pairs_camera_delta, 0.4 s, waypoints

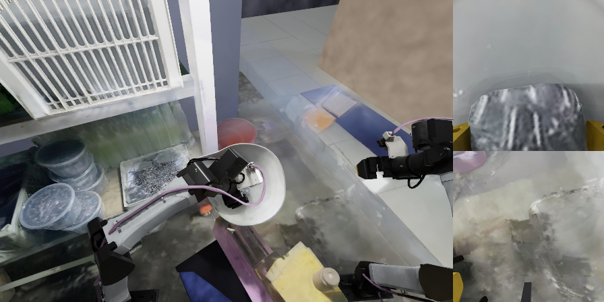R 483 62 639, -2 20 98, 100 -3 3, 94. L 41 127 678, 41 24 88, 36 85 -40, 68. Camera 836, -1 -64 -77

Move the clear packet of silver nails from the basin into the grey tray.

L: position x=-84 y=-40 z=-104 rotation rx=+0.4 ry=-6.2 rz=-13.5 grip=-40
